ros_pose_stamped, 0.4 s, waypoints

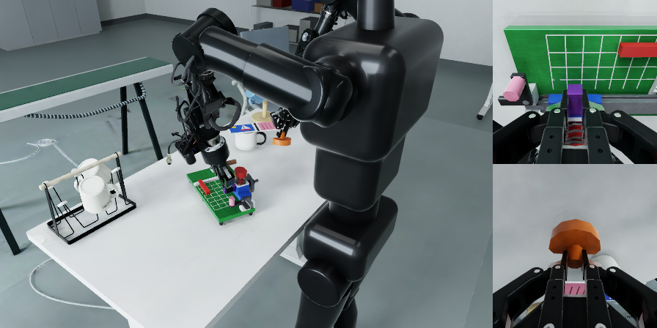R 359 -265 94, 26 2 -97, 49 86 15, 21. L 322 97 77, -10 -24 -97, 90 -44 1, 16. Camera -257 801 704, 50 -69 -52, -81 -59 0
right_pose: {position: {x: 0.3589, y: -0.2655, z: 0.0941}, orientation: {x: 0.261, y: 0.956, z: 0.045, w: 0.124}}
right_gripper: {position: 0.0207}
left_pose: {position: {x: 0.3220, y: 0.0971, z: 0.0766}, orientation: {x: 0.842, y: 0.523, z: -0.108, w: 0.076}}
left_gripper: {position: 0.0161}

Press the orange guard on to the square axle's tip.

right_pose: {position: {x: 0.3341, y: -0.2049, z: 0.0916}, orientation: {x: 0.423, y: 0.887, z: 0.183, w: 0.013}}
right_gripper: {position: 0.0000}
left_pose: {position: {x: 0.3221, y: 0.0971, z: 0.0766}, orientation: {x: 0.842, y: 0.522, z: -0.108, w: 0.076}}
left_gripper: {position: 0.0000}
